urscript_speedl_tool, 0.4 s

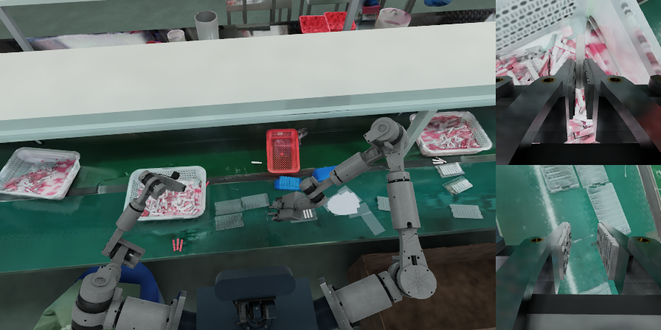R 85 1151 553, -42 85 31, 21 -24 95, 24. L -313 1177 684, 17 90 39, 92 0 -40, 7. Camera 1295, -1 83 56, 100 1 0

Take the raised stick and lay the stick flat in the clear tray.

speedl(in_tool([0.009, -0.001, -0.004, 0.02, 0.05, -0.07]), a=5) # right
rq_move(172) # right
speedl(in_tool([0.001, 0.004, -0.010, -0.03, 0.00, 0.06]), a=5) # left
rq_move(247) # left
